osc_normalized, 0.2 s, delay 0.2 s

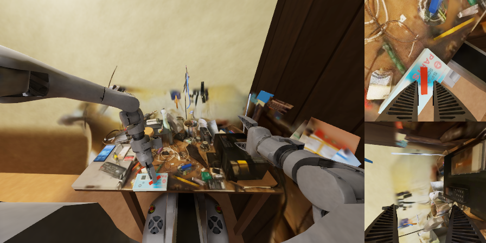R 193 -241 296, 95 3 -30, -30 0 -95, 119. L 116 173 46, -22 -18 -96, -73 -62 28, 32. Base. Camera -237 23 592, 86 0 -50, 0 -100 0

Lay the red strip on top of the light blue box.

[0.000, 0.000, 0.000, 0.000, 0.000, 0.000, -0.98, 0.025, -0.038, 0.108, -0.010, -0.030, -0.018, 0.43, 0.000, 0.000, 0.000]
